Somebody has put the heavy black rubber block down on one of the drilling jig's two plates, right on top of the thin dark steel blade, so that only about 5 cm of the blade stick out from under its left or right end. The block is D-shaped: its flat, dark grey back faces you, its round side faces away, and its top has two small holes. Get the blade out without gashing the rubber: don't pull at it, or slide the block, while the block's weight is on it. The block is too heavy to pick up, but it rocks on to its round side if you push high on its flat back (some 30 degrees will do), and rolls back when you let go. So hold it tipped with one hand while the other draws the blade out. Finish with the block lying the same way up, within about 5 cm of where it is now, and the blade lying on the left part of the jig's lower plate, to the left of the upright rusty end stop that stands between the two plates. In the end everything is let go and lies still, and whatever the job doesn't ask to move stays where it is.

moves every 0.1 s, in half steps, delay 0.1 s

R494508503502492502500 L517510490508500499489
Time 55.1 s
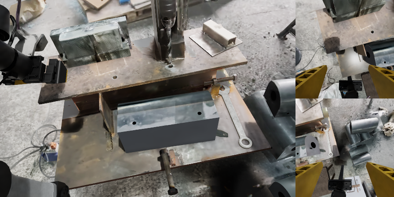C549 R597599335505589546600500490094 L418601358505589545600499492094

R486518503504486502500 L534520479514500499489
R479524506506478503494 L553522465524498500473
R470520503511472505494 L558516456532494499478
R466516503515466505500 L558520452532490497490
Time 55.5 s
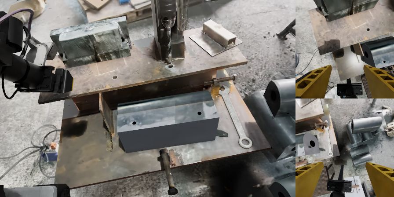C549 R595605336499589546600502499089 L429608353508583555599500485063

R472506503513474505500 L531514469522486498500
R474508503513472505496 L527516473520484498478
R472512505513472505500 L536520474526484497478
R468518503513468505500 L547528463530484497489
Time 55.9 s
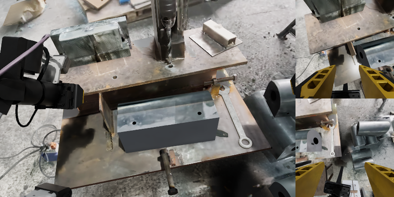C549 R592609337491587548599504511086 L439613346510576564598501482041

R474508503513474505500 L522512476524480496500
R474508503513472505495 L516510482526476495477
R472510505515470505495 L526512481532478495478
R468516505515466505500 L539524472536480494490
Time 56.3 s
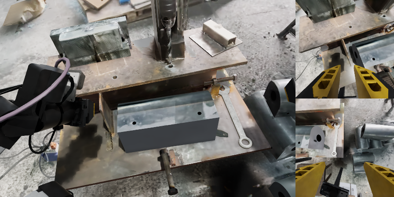C549 R589614338483585549597505524081 L448619340512569571598503481019

R474506503513474505500 L513506489529474493500
R474508503515474505500 L512502495531472491482
R473510507517470504500 L525504489533474491482
R468516505515468507500 L540516480535480490500
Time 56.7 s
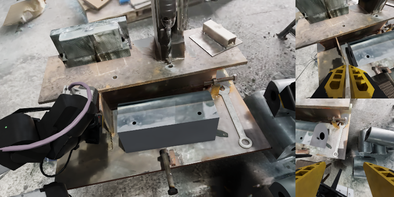C549 R586619339475583549593506536081 L455623335511560579598505483000

R466518505515466507492 L543520484529478489500
R466518505515466507492 L543520486523478488500
R464520506515464509500 L549520485517480484500
R473508507513472507500 L531510491513482485500
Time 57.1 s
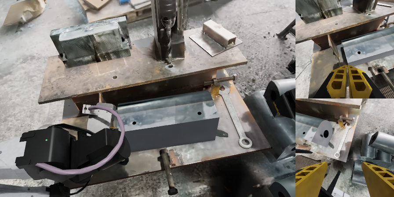C549 R583623340466581549587507549074 L464631331507555583599508487000

R473512507513472507495 L533514491511486487500
R471516509513470507495 L545516485511488487500
R467526507511466509500 L560528480509492489500
R473516507509472507500 L547510487509492485500
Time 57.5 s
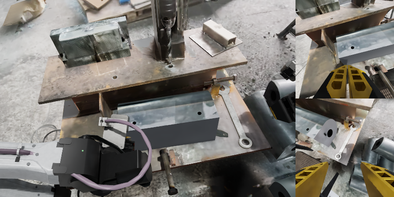C549 R580627341460579547581507558070 L469638327503555584599511489000

R469518507513470509500 L554504501510492481500
R463522510515464509500 L567508507510494479500
R462522506513466509500 L563508508509496485500
R456528506513460509492 L553506525509496491500
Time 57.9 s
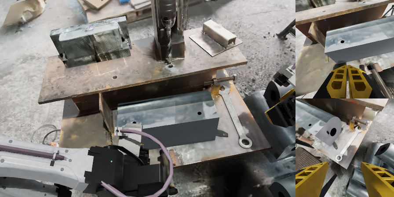C549 R578633343452576543573507568070 L477644327503554584599507492000

R453530509517454510492 L554502541509496489500
R447540509517450512492 L543500550508498495500
R446542507519448512500 L527500552506500503500
R444538508519446512494 L515498545505500506500
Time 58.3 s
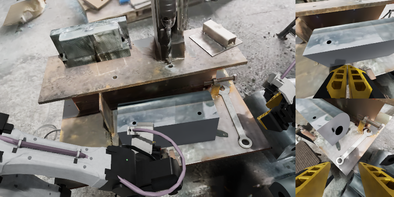C549 R572641345442573536557506582059 L485647332506552585600499493000

R446536507521446514500 L506502540505502508500
R441544512519458512500 L501502534503502508500
R439550514517470510500 L497502532503502508500
R440544506509482509500 L495502529503500508500
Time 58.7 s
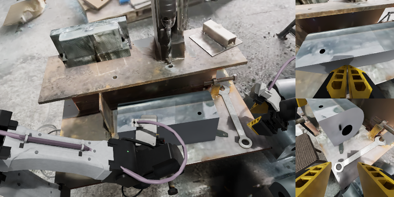C549 R565650348433569528538499593055 L487647338507551586600500492000

R442550504503490510500 L493496531501500508500
R442554506499496508500 L492490539
R442560502493498509500 L491486547
R459540496489500509500 L487480556
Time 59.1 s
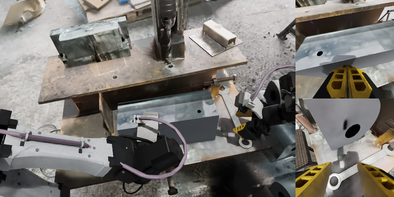C549 R556661350431567527533496594055 L487646342507551586600502491000

R479518492491502507500 L486474562
R490502497494502505500 L488472561
R492498499 L488474563
R492496499 L489474567504492502500
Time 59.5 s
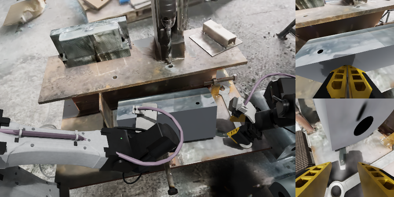C549 R555662350430567526534500594055 L486643347508552585599502489000

R492496501 L489482553504492502500
R492496501 L490488541502494502500
R494496501 L492490539
R496496500 L490490543500494500500
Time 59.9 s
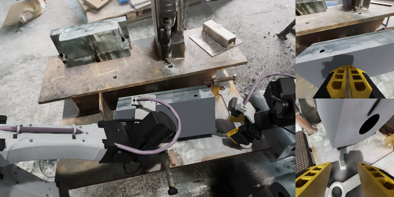C549 R554662349430567525534500594055 L486641351508551586599503489000

R498496502 L490488545500494500500
R498496502 L490490545500494500500
R498496502 L490492541
L492494537
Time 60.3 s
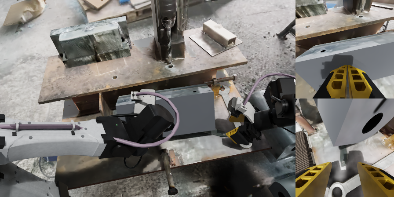C549 R554662349430566525534500594055 L486640354508551586599502490000

L493498529
L492500525500494502500
L492500521500494502500
L492500521500494502500
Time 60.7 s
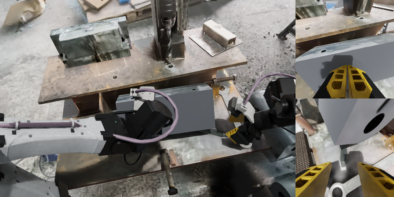C549 R554662349429566525534500594055 L486639355508551585599502489000

L492500521500494502500
L492500521500494502500
L492500521500494502500
L492500521500494502500
R496504502 L492500521500494502500
R490506503 L492500521500494502500
R482514504500496500500 L492500521500494502500
R478522500 L492500521500494502500
R476528500498496500500 L492500521500494502500
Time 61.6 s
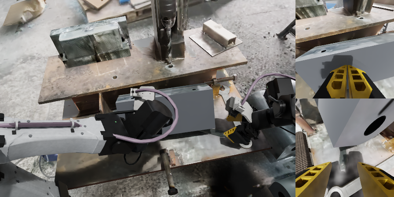C549 R551664351428565525531498595055 L486639355508551585599502489000

R474526499498496500500 L492500521500494502500
R477532494494498499500 L492500521500494502500
R481534492494498499500 L492500521500494502500
R491534489494500499500 L492500521500494502500
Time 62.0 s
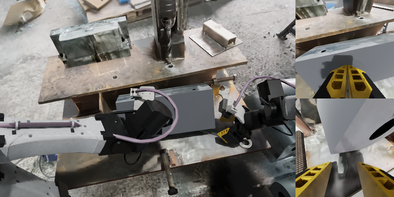C549 R547667353427564524529497596055 L486639355508551585599502489000

R497534486494502497500 L492500521500494502500
R500534484494502497500 L492500521500494502500
R502538482492502497500 L492500521500494502500
R504538481492502497500 L492500521500494502500
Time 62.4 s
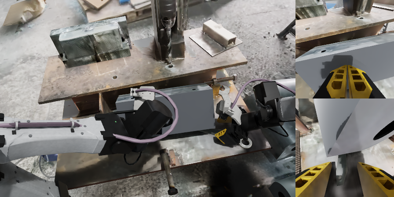C549 R546670353427564523528497596055 L486639355508551585599502489000

R504538481492502497500 L492500521500494502500
R504530481494502497472 L492500521500494502500
R504524481494502497472 L492502521500494502500
R504520481494502497486 L492500521500494500500
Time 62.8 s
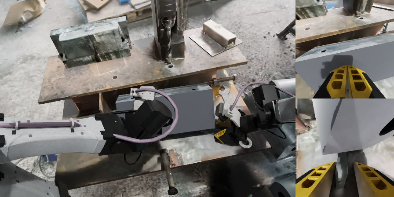C549 R546671353427564523528498596028 L486639355508551585599502489000

R504520483493502495500 L492500521500494500500
R504520483493502495500 L492500521500494502500
R506520483493502495500 L494502519500494502500
R504520483493502495473 L494502519500494500500
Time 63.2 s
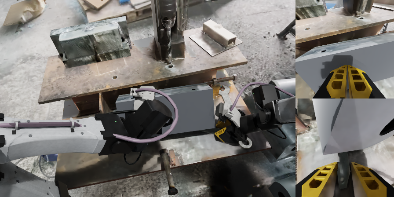C549 R546671353426563523528498596026 L486639355508551585599502489000

R506520483493502495473 L492500521500494500500
R507520485495502494475 L492502519500494502500
R507520485495502494475 L492500519500494500500
R507520485493502493475 L492500519500494500500
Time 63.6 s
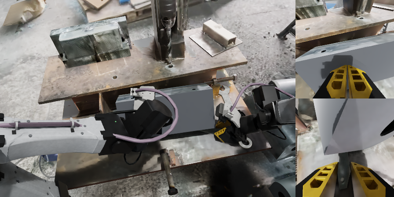C549 R546671353426563524528497596025 L486639355508551585599502489000

R510504477493502493490 L492502519500494502500
R511490469493502493490 L492502519500494502500
R518474456495502492490 L494502519500494500500
R524458457499502494490 L492502519500494500500
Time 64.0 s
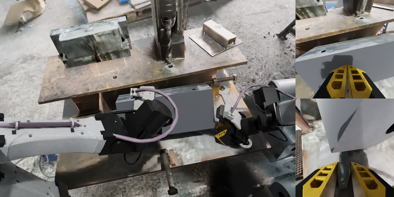C549 R546671346427566519528504596025 L486639355508551585599502489000

R549454469508502495490 L492502519500494502500
R570454481512502499490 L492502519500494502500
R564462494516500500490 L492502519500494500500
R562462498520494502490 L492502519500494500500
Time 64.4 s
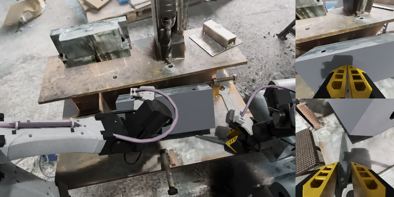C549 R555669340430569518532508594025 L486639355508551585599502489000

R562456500522492504490 L492502519500494502500
R561452510526494503490 L494502519500494502500
R573430529530492503490 L494502519500494500500
R588412531528492503490 L492502519500494500500
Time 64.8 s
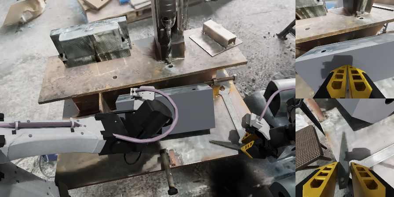C549 R567665334429568515532513594025 L486639355508551585599502489000

R568426539530494501490 L492502519500494502500
R538454538532492499490 L494502519500494502500
R511472525522494502490 L494502519500494500500
R508474519517498504490 L492502519500494500500
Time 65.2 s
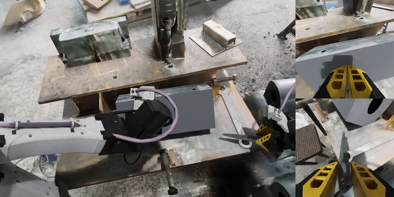C549 R572661337429568518528504596025 L486639355508551585599502489000

R508474521515500505490 L492502519500494502500
R508474521513502505490 L494502519500494502500
R506478520510502503490 L494502519500494500500
R503484512506502503490 L492502519500494500500
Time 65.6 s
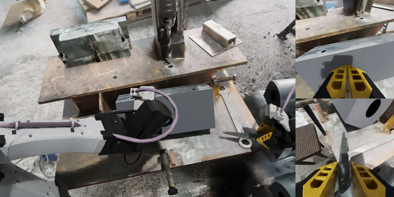C549 R573659339428567521528501596025 L486639355508551585599502489000

R501490506 L492502519500494502500
R500494502 L492502519500494502500
R500496502 L494502519500494500500
L492502519500494502500
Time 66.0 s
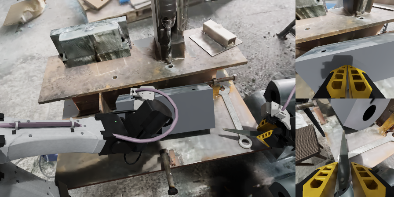C549 R573658339427565522529500596025 L486639356508551585599502489000

L492502519500494502500
R502478500 L493504511500494502500
R502460502 L494508501500494502500
R505434506504504498490 L495512488500492500500
R507420507506506495490 L496516476500494502500
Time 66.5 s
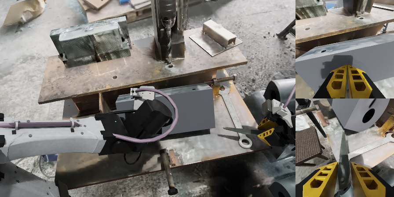C549 R573652339427565521529501596025 L486639355508552585599502490000

R507424507504506498490 L495518472502492502500
R503424508502508498490 L497518470502492500500
R501424506500508498490 L495518470504492498500
R498428504500508498490 L496512476504490496500
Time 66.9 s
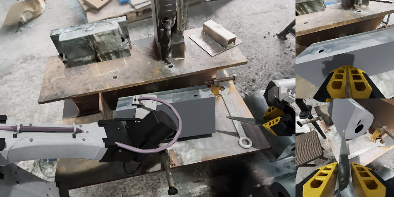C549 R574639340428565524532500595025 L487643348508553584599504488000

R476434504502508498490 L494512480506490495500
R454440501500508500490 L494514479506490497500
R441444496498508500490 L492512483508488497500
R429460497496510502490 L491506487510486495500
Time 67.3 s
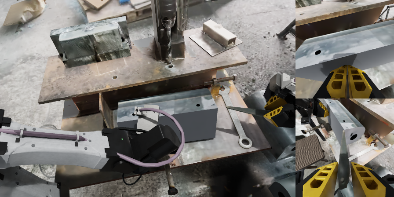C549 R569628339430566527534497594025 L487646342509555583599504487000

R421480498494512503490 L488504485510486495500
R412498489488512503490 L488504481510488497500
R436518480478512504490 L487494493512486497500
R438526480476516502490 L479474486514486495500
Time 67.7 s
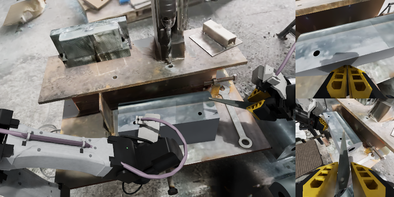C549 R555622340429563532536493593025 L486649338506555583599506489000

R432530487482516500490 L477464468510490495500
R420528482482514498490 L481450456511494489500
R444528483482516498490 L497442470512492479500
R446530487481518496490 L492430485509490473500
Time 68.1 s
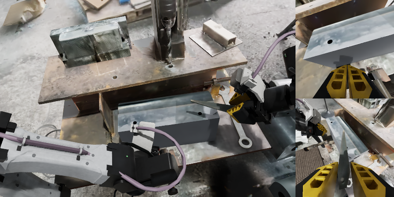C549 R542622339429562532537495593025 L480648331502555583599512490000

R439532490483518496490 L477424492508490477500
R427530489485518495490 L465416491508490477500
R451532491485518493490 L481428496508492477500
R453530495487520493490 L477432508506492477500
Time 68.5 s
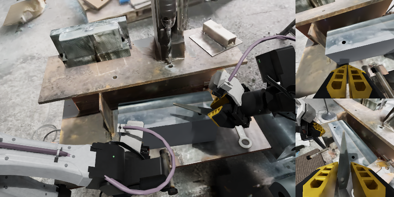C549 R530622337429563531539498592025 L473641329501555583599509493000

R443528498491520493490 L461430516504492483500
R427530495493518493490 L446424521503492486500
R452536499491518491490 L460440520503492488500
R452540505491522491490 L460444520501494492500
